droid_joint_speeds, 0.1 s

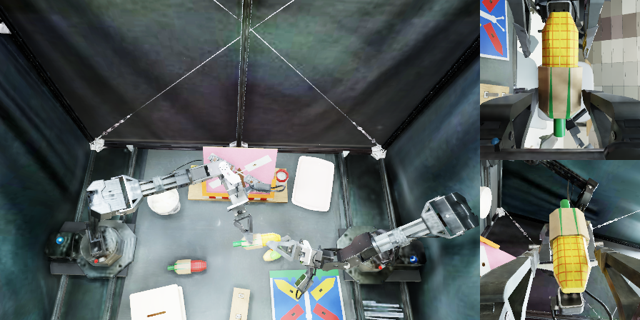R joints 20 -25 60 -137 47 37, -18 -88 288, 16 99 4, -32 2 95, 61. L joints 23 19 -10 -74 83 18, -12 -33 293, -86 -43 -29, -33 2 94, 46. Camera -217 18 1244, 43 -2 -90, 2 -100 3

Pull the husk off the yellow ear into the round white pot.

[0.02, 0.01, 0.02, 0.01, 0.03, 0.00, 0.14, 0.01, 0.00, 0.00, 0.00, 0.01, 0.00, 0.98]
